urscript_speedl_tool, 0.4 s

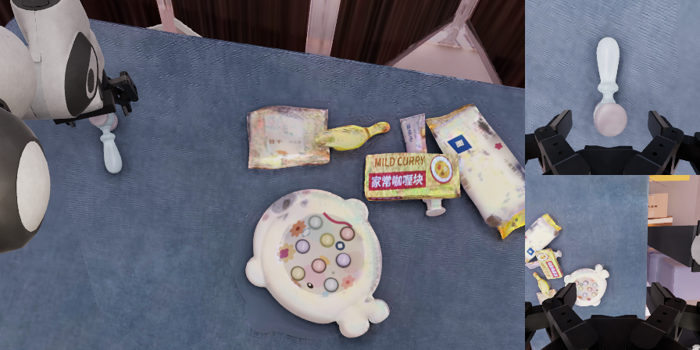R 285 567 71, -3 100 1, -22 0 -97, 85. L -280 1010 498, 0 100 -3, -97 -1 -24, 85. Camera 1068, 0 93 36, 100 0 0

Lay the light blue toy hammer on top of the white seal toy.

speedl(in_tool([0.000, 0.000, 0.000, 0.00, 0.00, 0.00]), a=5) # right
rq_move(0) # right
speedl(in_tool([0.002, -0.002, 0.023, 0.01, 0.01, -0.01]), a=5) # left
rq_move(0) # left
